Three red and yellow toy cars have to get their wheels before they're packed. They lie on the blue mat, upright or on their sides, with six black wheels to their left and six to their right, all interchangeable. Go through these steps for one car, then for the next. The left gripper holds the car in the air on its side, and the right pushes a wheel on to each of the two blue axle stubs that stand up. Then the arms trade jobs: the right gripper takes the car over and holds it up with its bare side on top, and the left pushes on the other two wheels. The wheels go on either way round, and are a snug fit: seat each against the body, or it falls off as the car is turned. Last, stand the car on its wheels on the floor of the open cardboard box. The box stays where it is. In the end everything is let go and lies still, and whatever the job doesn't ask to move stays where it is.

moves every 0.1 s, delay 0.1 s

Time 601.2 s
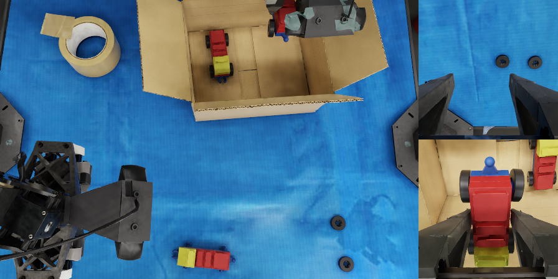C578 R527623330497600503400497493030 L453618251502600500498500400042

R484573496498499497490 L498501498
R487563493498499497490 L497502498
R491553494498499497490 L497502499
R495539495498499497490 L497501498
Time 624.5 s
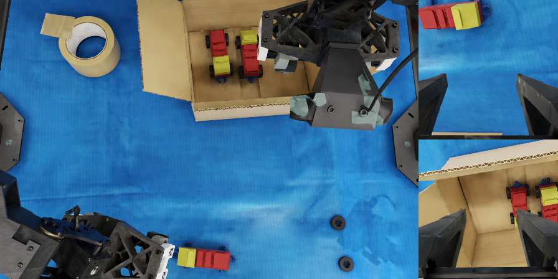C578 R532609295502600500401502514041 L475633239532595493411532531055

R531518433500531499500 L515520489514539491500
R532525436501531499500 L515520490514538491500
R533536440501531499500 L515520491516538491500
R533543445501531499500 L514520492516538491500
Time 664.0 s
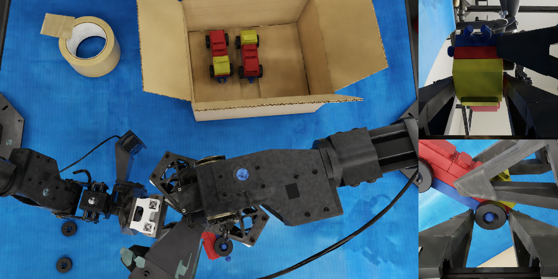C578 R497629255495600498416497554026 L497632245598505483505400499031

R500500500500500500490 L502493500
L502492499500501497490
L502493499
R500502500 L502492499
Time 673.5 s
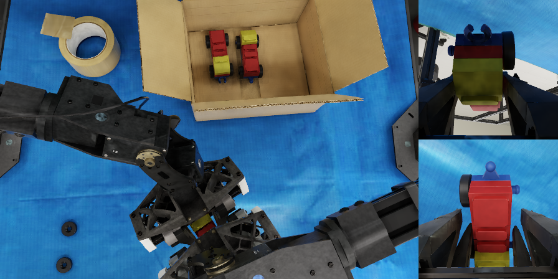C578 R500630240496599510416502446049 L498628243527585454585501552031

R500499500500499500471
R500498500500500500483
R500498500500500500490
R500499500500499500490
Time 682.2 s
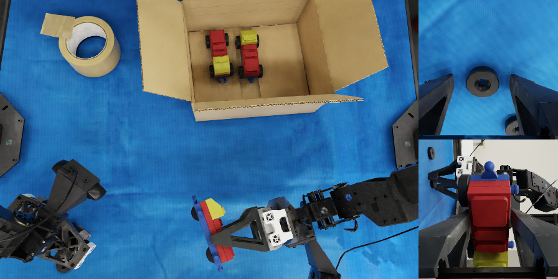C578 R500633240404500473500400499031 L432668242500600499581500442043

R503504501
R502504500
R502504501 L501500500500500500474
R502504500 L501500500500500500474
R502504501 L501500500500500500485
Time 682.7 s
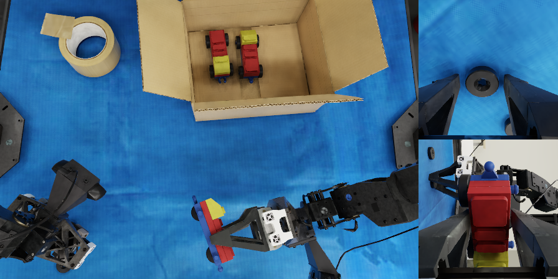C578 R500633240404500473500400499031 L432668242500600499581500442029

R502505500 L500500500500500500491
R502505501 L500500500500500500491
R502504501 L501500500500500500491
R503505501
R502504501
R503505500 L501492501
R503504500 L502483500
R503505501 L509464498
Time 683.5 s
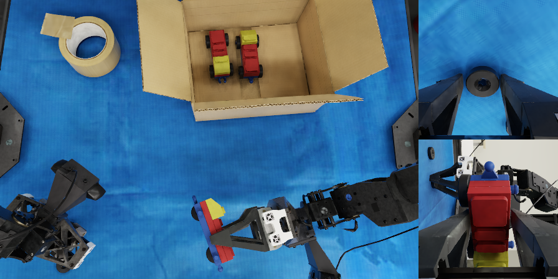C578 R500633240404500473500400499031 L432667242499600500581501442027

R502504501 L516449498500500499490
R502504501 L533439497
R503505500 L546437496501500498490
R503505501 L559444495
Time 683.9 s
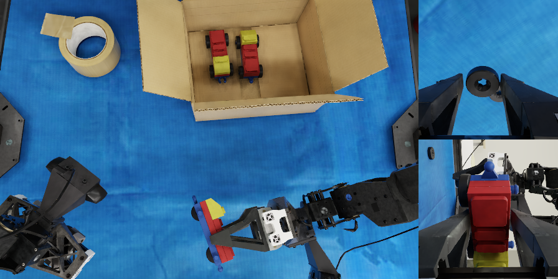C578 R500633240404500473500400499031 L438650240499600499581500441027

R502504501 L566453494501499498490
R503505500 L571460495
R502505501 L572461495502499498490
R502503500 L573460494
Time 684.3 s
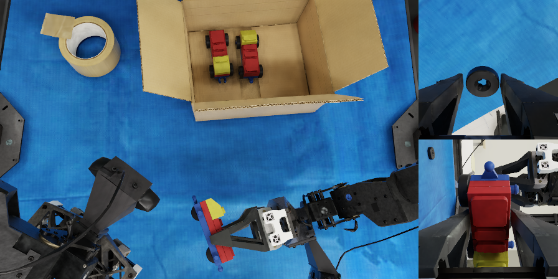C578 R500633240404500473500400499031 L461633238501600500581500441027

R502503500 L573459495501500497490
R502504501 L570464495501499497490
R502504500 L566468497501499497490
R502504500 L556484498
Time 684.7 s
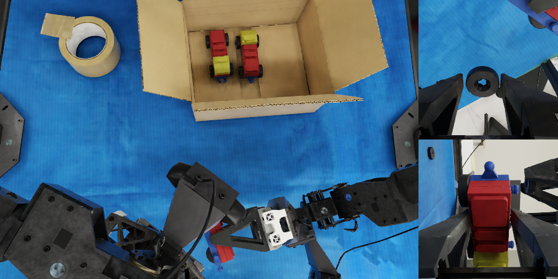C578 R500633240404500473500400499031 L485621235502600501581499441026

R502504501 L548496500
R502504500 L533503501
R502505501 L522504502
R503505500 L512498501
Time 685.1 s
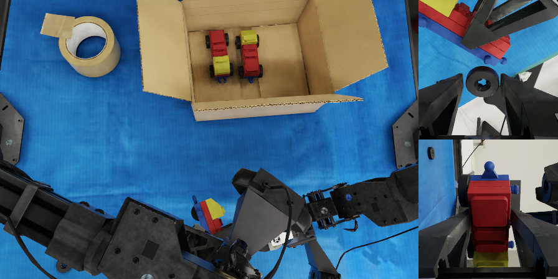C578 R500633240404500473500400499031 L500621233502600502581500441026

R503504500 L506496503
R502504500 L504494503
R502505501 L503494504
R503505501 L504494503
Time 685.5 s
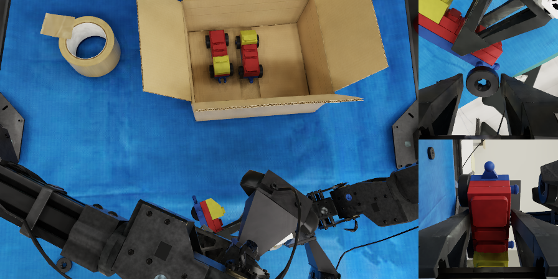C578 R500633240404500473500400499031 L502622233502600502581500441026

R503504499 L503494503
R502504500 L503494503
R502504502 L503493503
R502504500 L502492502
R502504500 L503493502
R502505500 L503494503
R502504500 L503493503
R502505501 L503493503
R502504500 L502494503
R503503500 L503494503
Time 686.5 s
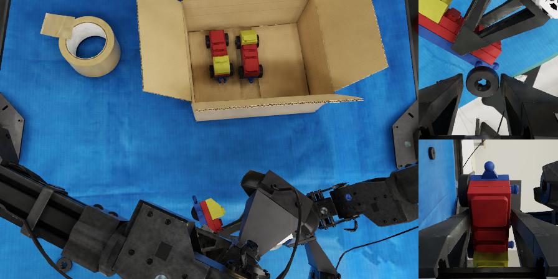C578 R500633240404500473500400499031 L502622233502600502581500441026

R503504499 L503494504
R502502500 L503494504
R502502500 L502494503
R502503501 L502493504
R502503501 L502494503
R502503500 L502495501
R502503501 L502493502
R502503500 L502494501
R502503500 L501494501
R502502501 L502495502
R503504501 L500496503
R502502500 L497497503
R502502500 L497496503
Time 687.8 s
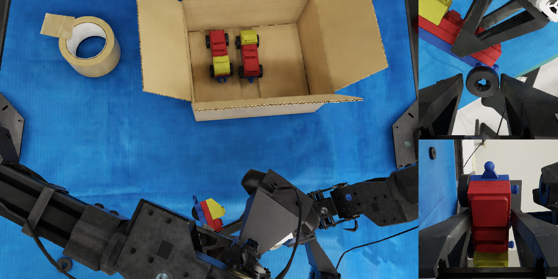C578 R500633240404500473500400499031 L502623233502600502581500441026

R502504500 L498494502499500497490
R502503501 L498495503499500497490
R502503500 L499494503499499497490
R502502502 L499493502
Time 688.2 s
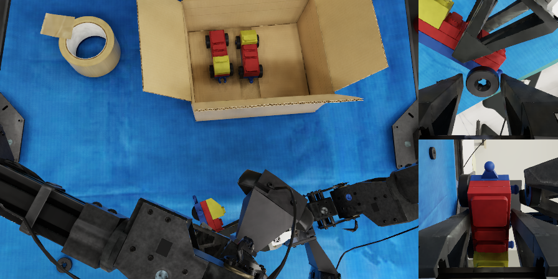C578 R500633240404500473500400499031 L501626234502600502581500441026

L499494502
R502503501 L500495501
R502502500 L500496502
L500495501
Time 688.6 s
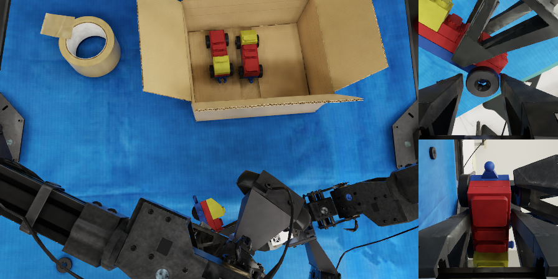C578 R500633240404501473500400499031 L501628234502600502581500441026

R502503500 L500495502
R502502501 L499497501
R501502501 L499497502
R501502500 L499497502
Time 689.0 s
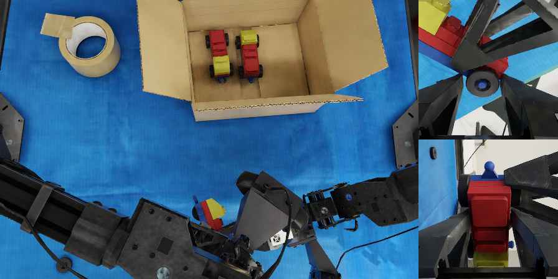C578 R500633240404501473499400499031 L501629234503600502581499441026

L499499501
R501501501 L500500500500500500490
hold
hold
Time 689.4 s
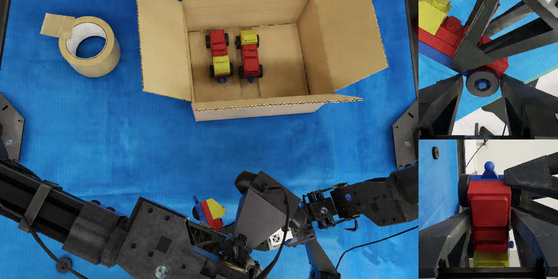C578 R500634240404501473499400499031 L501630234503600502581498441026

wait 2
L501501499500499499490
L501501498
L500504499
L500507500
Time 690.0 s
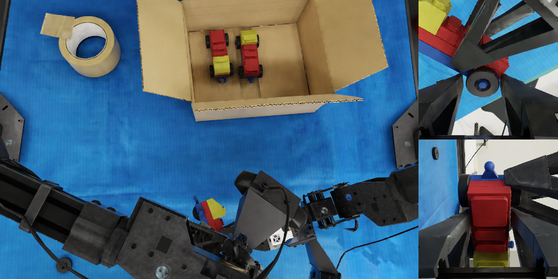C578 R500634240404501473499400499031 L502630234503600502581498442026

L500508501
R499497500 L499510501
R499497501 L498511500
R498496501 L500500500
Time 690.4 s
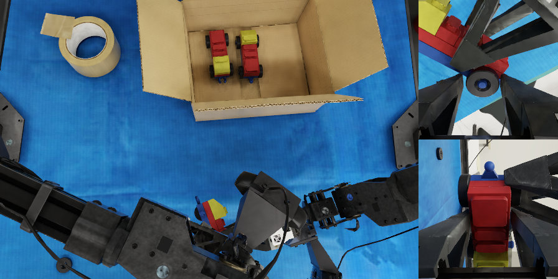C578 R501635240404503472498400499031 L502631234504600501581497442026

R499497500 L500500500500500500490
R498496501
R498496501
R498496499
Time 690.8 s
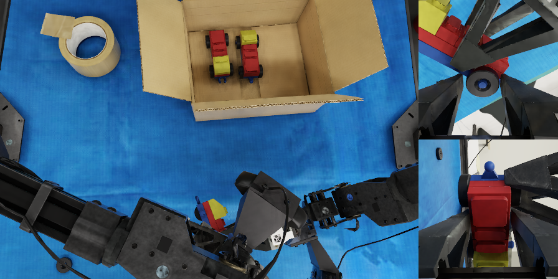C578 R501635240404502472498400499031 L502631234504600501581497442026

R499498500 L499502500500500500517
R499496500 L499501499500500500517
R498497500 L498501500500500500512
R499498500
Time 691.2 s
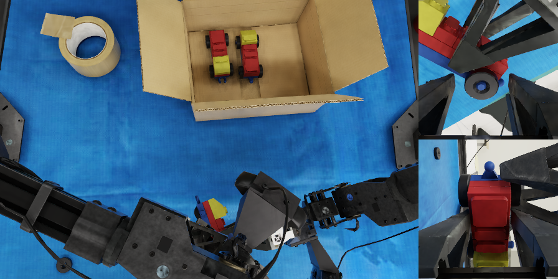C578 R501635240404501473499400499031 L502632234505600501581497442041

R499498500
L499498500
L500497500
L499489499
L500481500
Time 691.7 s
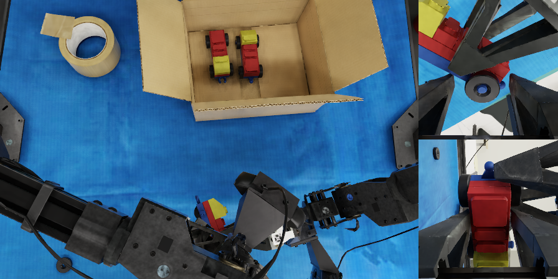C578 R501634240404501473499400500031 L502632234504600501581497442042

L496464500500502499500
L490452498500504500500
L464464495500511500500
L442478492500516499500
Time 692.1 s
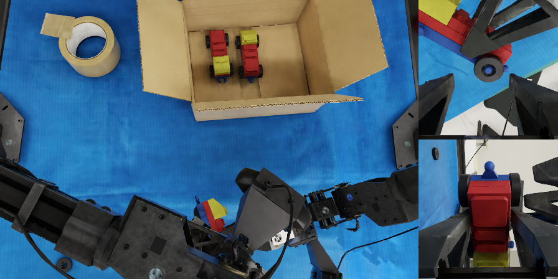C578 R501634240404501473499400500031 L499623235502600502580500439042

L427490488499519499500
L422497487499519500500
L422500490500519500500
L423502491500519500500
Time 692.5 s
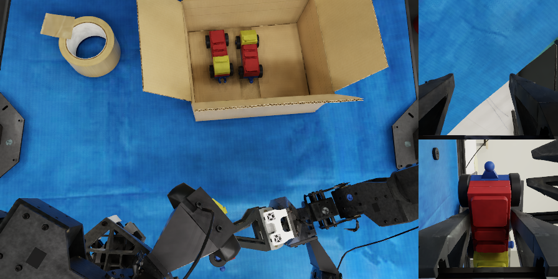C578 R501634240404501473499400500031 L475621231502600502565500424042

L423504490500519501500
L423505491500519502500
L427517492500520502500
L431530492500520501500
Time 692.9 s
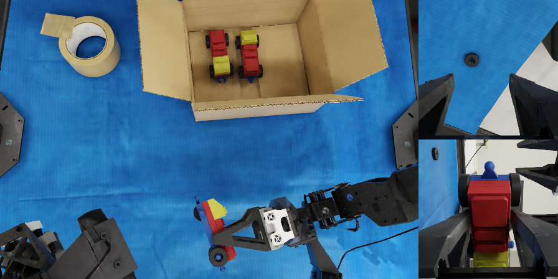C578 R501634240404501473499400500031 L447622228501600502546501411042

L451551495500519502500
L469565497500519502500
L487570501501517502500
L494569501501516502500
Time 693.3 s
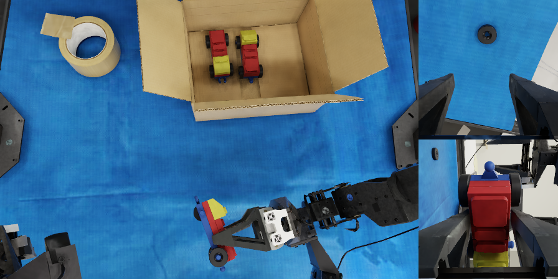C578 R501634240404501473499400500031 L432639227501600501523500403042

L496560501501512502500
L497551501501508502500
L497536501501505502500
L497527501
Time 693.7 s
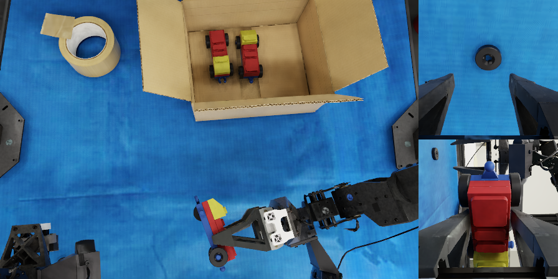C578 R501634240404501473499400500031 L431658227500600500510500400042

L496517502
L497510502
L497506502
L497505502
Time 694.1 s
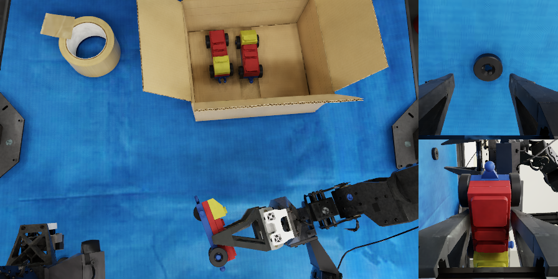C578 R501634240404501473499400500031 L431662227500600500509500400042

L497505502
L497505502
L497506502
L497505501
L498505502
L497505501
L497505501
L497505502
L497505501
L498505501
L497506502
L498505501
L497506502
L497505501
L497505502
L497505501
L497505502
L498504501
L497505502
L498505502
L497505502
L496508501
L496511501
L495513500
L494512500
L495512500
L496512500
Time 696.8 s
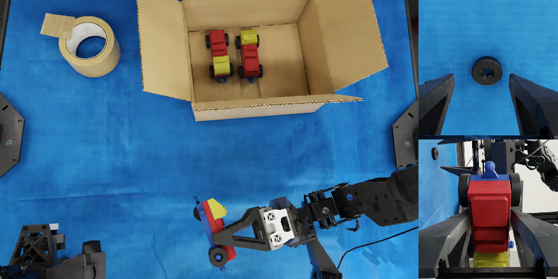C578 R501634240404501473499400500031 L431664227500600500508500400042

L496513501
L495513502
L495512502
L495511501
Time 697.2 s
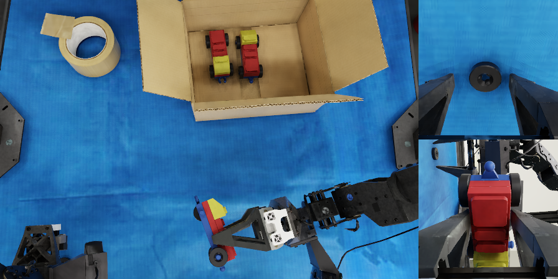C578 R501634240404501473499400500031 L431667226500600500508500400042

L496510501
L495510502
L496510502
L500500500500500500500
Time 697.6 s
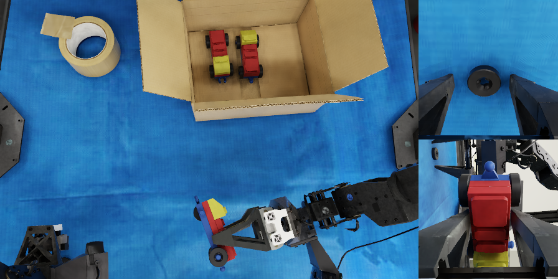C578 R501634240404501473499400500031 L431668226500600500508500400042

hold
hold
hold
L500500501500500500475
L500501500500500500475
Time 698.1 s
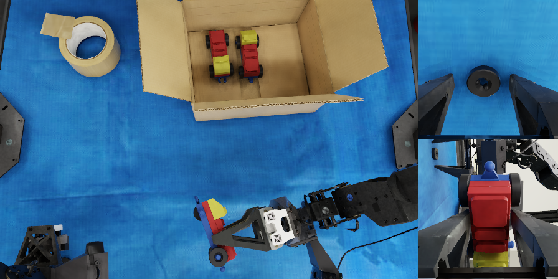C578 R501634240404501473499400500031 L431668226500600500508500400037

L500500499500500500486
L500500499500500500491
L499502501500500500491
L499501500500500500491
hold
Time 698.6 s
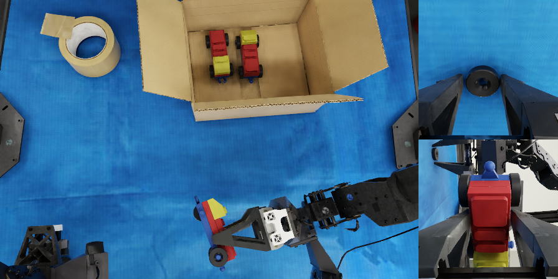C578 R501634240404501473499400500031 L431668226500600500508500400027

hold
L500493500
L501484500
L507464502
L514449503
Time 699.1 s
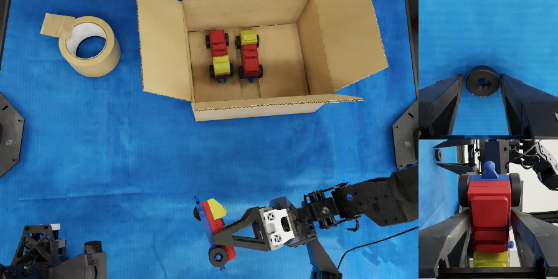C578 R501634240404501473499400500031 L430665227499600501508501400026

L530440508
L542438513500499499490
L554445520
L561451523
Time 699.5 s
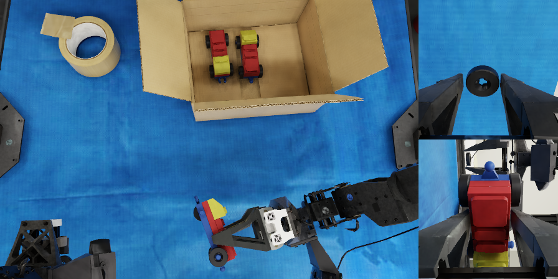C578 R501634240404501473499400500031 L440645230499600501507501400026

L567456526
L568460527
L568463527501499500490
L568462527
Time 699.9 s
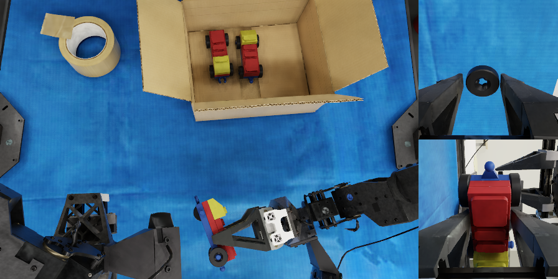C578 R501634240404501473499400500031 L462630238500600501507501400026

L565467525
L562472523501498499490
L553487519
L544500513
